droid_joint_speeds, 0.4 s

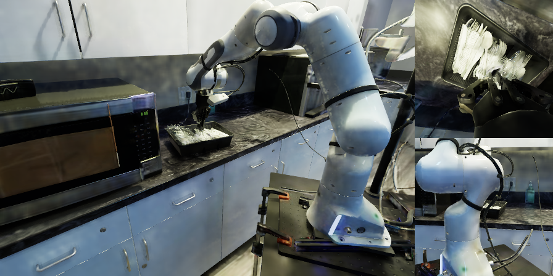R joints -15 30 -22 -102 18 137 -28, 571 -386 115, 13 -4 -99, 33 94 0, 19. Camera 230 618 511, 26 -87 -41, -96 -29 0

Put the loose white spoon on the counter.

[-0.02, 0.00, -0.04, -0.04, 0.00, -0.06, 0.04, 0.78]
